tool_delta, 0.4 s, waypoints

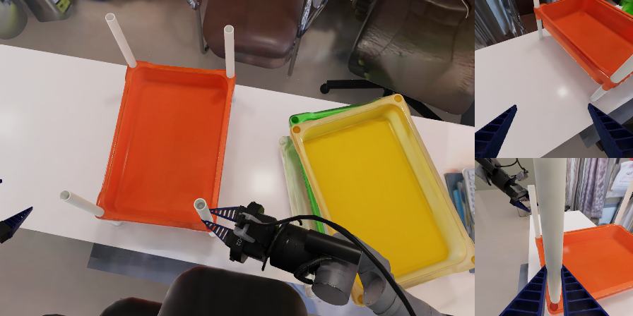R -63 827 129, -90 23 36, 37 0 93, 21. L -515 889 186, 50 59 63, 79 -1 -62, 103. Camera 1123, 0 95 30, 100 0 0

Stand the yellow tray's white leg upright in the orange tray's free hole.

R494499502500500500479
